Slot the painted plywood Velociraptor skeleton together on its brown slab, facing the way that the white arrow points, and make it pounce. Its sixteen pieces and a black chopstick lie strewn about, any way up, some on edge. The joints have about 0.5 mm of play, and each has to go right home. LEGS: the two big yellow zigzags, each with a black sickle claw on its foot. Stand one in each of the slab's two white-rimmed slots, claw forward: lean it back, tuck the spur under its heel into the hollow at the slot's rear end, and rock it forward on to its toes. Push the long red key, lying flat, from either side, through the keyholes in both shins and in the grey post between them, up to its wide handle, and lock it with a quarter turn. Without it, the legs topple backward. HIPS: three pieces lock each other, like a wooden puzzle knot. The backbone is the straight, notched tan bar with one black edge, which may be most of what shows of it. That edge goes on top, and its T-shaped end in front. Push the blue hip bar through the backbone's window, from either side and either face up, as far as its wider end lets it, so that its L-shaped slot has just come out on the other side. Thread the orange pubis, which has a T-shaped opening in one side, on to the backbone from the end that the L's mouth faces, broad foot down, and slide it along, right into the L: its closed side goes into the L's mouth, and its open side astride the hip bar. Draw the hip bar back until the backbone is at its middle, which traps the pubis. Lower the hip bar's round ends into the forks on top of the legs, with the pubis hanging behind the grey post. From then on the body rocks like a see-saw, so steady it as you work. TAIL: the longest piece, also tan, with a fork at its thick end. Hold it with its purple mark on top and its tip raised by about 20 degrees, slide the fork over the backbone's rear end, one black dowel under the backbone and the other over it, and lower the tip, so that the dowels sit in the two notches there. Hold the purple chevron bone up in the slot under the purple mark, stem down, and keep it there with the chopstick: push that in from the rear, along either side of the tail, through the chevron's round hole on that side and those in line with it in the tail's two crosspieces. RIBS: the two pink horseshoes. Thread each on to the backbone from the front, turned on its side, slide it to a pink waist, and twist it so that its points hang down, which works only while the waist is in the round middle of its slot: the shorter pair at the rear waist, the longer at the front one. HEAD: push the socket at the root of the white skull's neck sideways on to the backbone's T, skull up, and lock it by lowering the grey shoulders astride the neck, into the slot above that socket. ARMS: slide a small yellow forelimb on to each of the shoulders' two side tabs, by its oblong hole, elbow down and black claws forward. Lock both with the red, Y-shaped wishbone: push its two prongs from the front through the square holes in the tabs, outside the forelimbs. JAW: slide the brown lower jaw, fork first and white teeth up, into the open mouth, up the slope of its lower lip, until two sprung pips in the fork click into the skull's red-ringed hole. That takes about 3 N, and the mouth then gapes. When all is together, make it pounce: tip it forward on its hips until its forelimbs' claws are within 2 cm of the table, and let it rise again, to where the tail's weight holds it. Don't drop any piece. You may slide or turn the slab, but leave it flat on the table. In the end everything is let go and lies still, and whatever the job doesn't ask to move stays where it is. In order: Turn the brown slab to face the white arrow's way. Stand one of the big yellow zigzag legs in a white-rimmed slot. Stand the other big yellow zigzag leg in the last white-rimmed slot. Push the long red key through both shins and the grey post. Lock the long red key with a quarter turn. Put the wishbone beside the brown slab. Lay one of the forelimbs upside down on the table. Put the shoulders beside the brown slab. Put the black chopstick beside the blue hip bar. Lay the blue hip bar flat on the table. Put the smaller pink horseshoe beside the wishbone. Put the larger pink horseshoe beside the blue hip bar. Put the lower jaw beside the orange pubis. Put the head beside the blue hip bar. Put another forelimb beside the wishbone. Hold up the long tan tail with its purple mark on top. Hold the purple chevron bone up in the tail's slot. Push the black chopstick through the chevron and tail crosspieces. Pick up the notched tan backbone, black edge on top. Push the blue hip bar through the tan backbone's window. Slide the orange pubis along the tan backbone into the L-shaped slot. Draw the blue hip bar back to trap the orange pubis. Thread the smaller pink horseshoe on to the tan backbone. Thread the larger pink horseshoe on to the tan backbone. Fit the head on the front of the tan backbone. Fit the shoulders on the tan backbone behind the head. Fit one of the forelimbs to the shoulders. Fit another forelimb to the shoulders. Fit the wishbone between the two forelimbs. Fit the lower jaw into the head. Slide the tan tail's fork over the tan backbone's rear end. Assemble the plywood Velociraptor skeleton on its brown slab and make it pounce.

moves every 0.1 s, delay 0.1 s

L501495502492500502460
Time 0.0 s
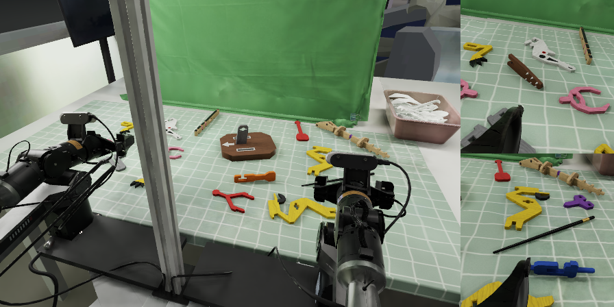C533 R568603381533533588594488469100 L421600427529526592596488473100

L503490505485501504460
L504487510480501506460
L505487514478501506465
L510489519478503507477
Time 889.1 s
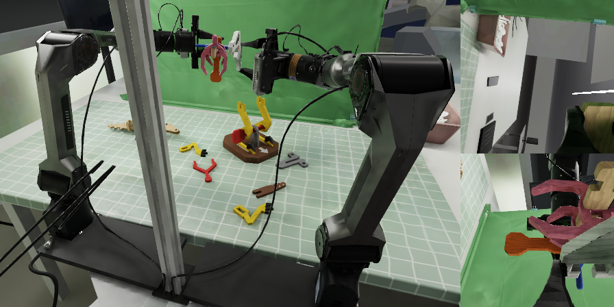C533 R504547436422503562502400506056 L494549478598507519505401511023

R486484489501492502490
R488486492501495502490
R489487495501497502490
R489488496
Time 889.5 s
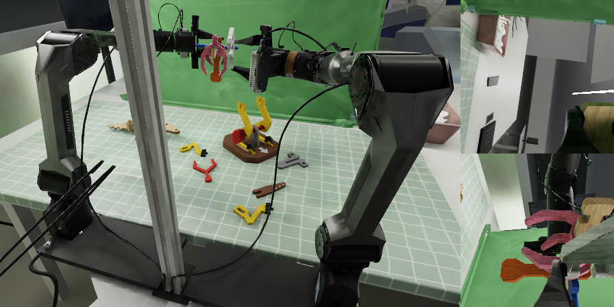C533 R500545433417502556503400508056 L494549478598507519505401511023

R490488498
R491488499502499501490
R492487500
R495487501
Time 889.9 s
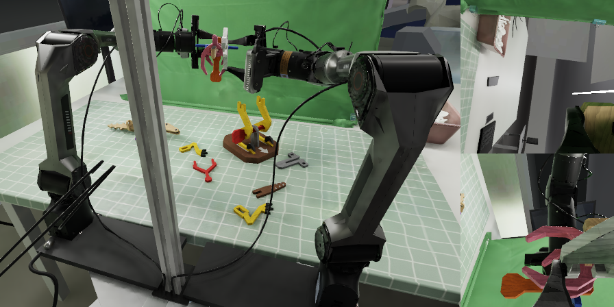C533 R496545431415502553503400508056 L494549478598507519505401511023

R498488501
R500488502
R500488502
R500488502
R500489501
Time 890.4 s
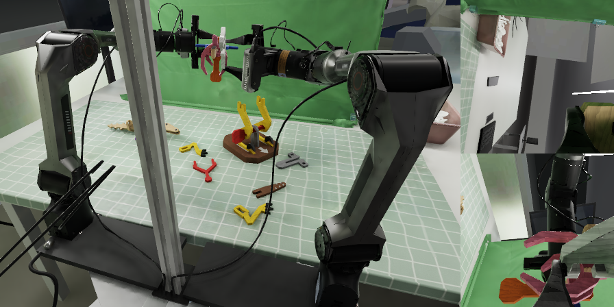C533 R495544431415502553503400508056 L494549478598507519505401511023

R501490501
R501493500
R500495499
R500497499
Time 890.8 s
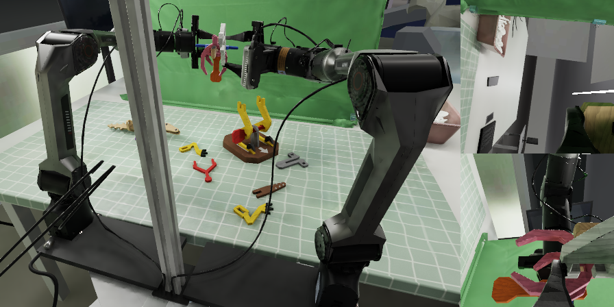C533 R495543432416501554504400508056 L494549478598507519505401511023

R500497499
R500497498
R500498498
hold
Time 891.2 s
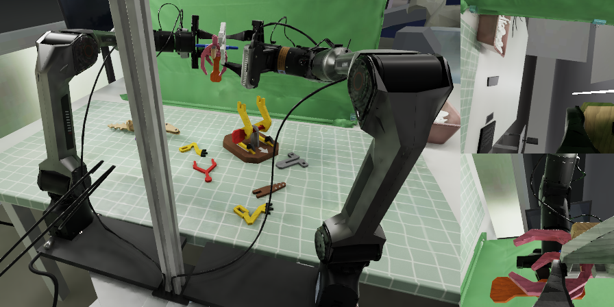C533 R495542432416500554504400507056 L494549478598507519505401511023

hold
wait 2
R497500500499502499490
R495499499499503498490
R495499500499503498490
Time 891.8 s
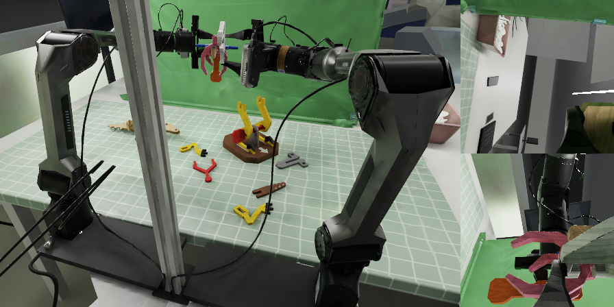C533 R495541432416500554504400507056 L494549478598507519505401511023

R495500500499504497490
R494501499499505497490
R495500499499504497490
R498502499499502498490
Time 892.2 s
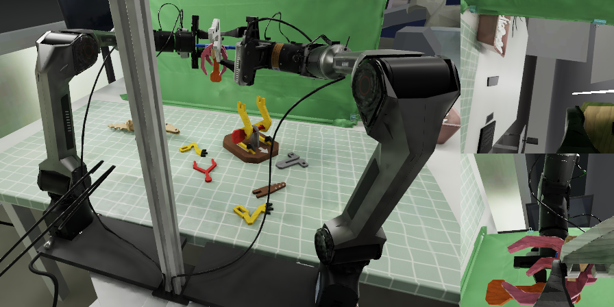C533 R493540431419502558502400507056 L494549478598507519505401511023

R499504500
R500503500
R500503500
R500503500
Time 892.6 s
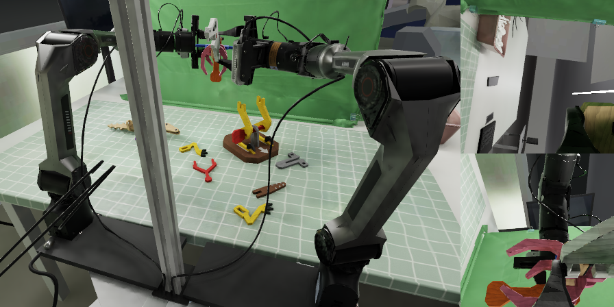C533 R492540431419503559502400508056 L494549478598507519505401511023

R500503500
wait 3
R498501500
R495501501500501499490
R496501501
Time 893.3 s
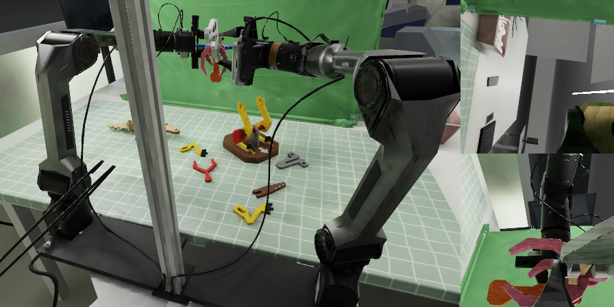C533 R492541431419504559501400508056 L494549478598507519505401511023

R497501501
R499500500
hold
hold
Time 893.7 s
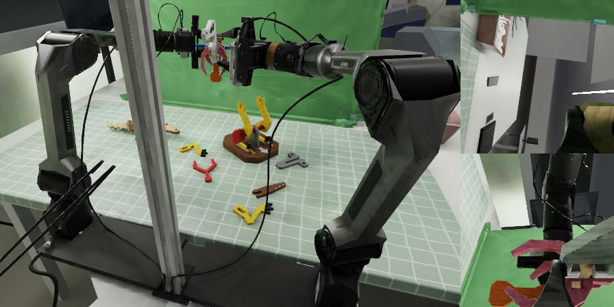C533 R491541431420505560500400508056 L494549478598507519505401511023

R499499500
R497499500
R498499500
hold
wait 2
